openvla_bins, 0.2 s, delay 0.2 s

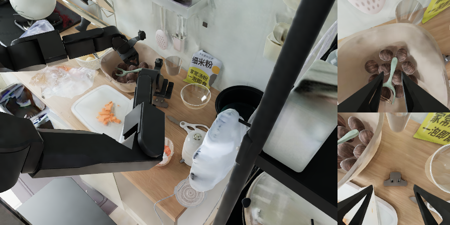R -48 -82 1178, 11 24 97, 97 19 -16, 92. L -148 -224 1269, 39 42 82, 45 69 -57, 40. Camera 940, 0 -63 -78

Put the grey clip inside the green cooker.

128 129 130 139 130 126 236 109 125 128 140 131 152 0
